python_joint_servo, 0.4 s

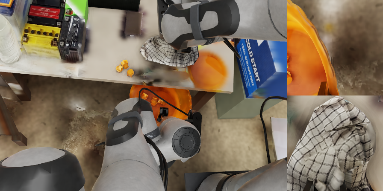R joints 24 9 -11 -142 1 152 -78, 473 -248 418, 3 -1 -100, 100 -3 3, 32. L joints -106 49 32 -119 -14 167 22, 243 -195 281, 35 -3 -94, -93 6 -35, 5. Camera -3 1 1234, 34 -15 -93, -5 -99 14
right.servo_j([0.412, 0.161, -0.189, -2.477, 0.023, 2.659, -1.353])
right.gripper.move(0.032)
left.servo_j([-1.856, 0.857, 0.559, -2.084, -0.250, 2.909, 0.380])
left.gripper.move(0.005)

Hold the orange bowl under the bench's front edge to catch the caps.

right.servo_j([0.456, 0.341, -0.122, -2.220, 0.064, 2.550, -1.275])
right.gripper.move(0.000)
left.servo_j([-1.830, 0.733, 0.547, -2.359, -0.238, 3.089, 0.451])
left.gripper.move(0.000)
